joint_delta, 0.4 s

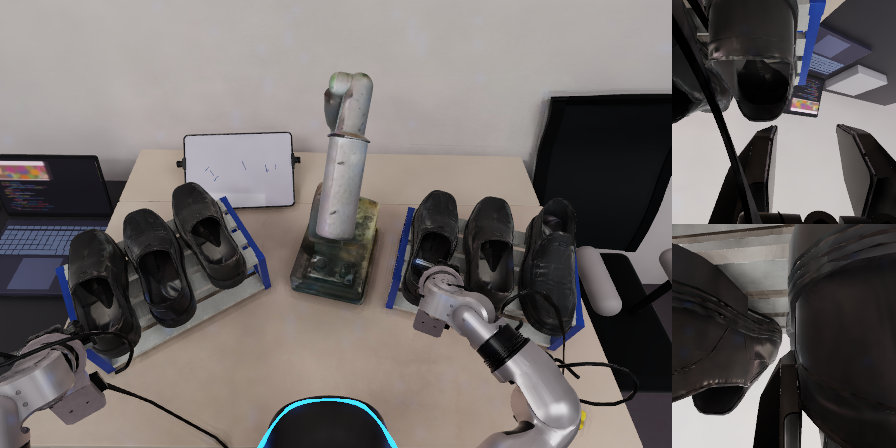R joints -84 -71 60 -1 -49 -24 70, 389 -226 188, 66 -32 -68, 40 91 -4, 6. L joints -117 118 -76 7 35 -71 -65, 237 384 264, 60 43 -68, -55 84 5, 35. Camera 1 3 837, 61 -3 -79, -2 -100 2

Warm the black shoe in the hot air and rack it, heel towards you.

R481490495507516480519520 L500500500500500500500501
